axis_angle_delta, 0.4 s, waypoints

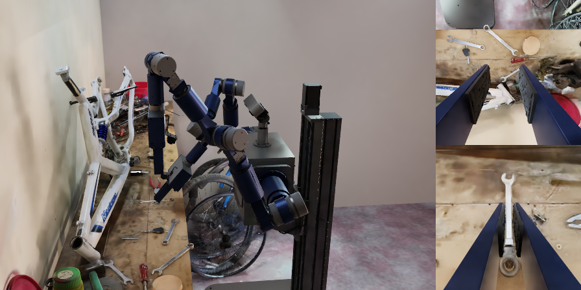R 457 10 45, 64 1 -77, 1 -100 -1, 8. L 439 391 329, 0 0 -100, 0 100 0, 33. Base. Head 0 42. Camera 402 1659 855, -10 -93 -34, -99 11 0

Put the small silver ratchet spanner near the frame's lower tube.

right position: 1.5 0.0 -1.8; rotation: 0.83 0.06 -0.55 0.2; gripper: 0.0
left position: 0.0 0.0 0.0; rotation: 0.54 -0.45 0.71 0.1; gripper: 3.1
base: 0.0 0.0 0.0
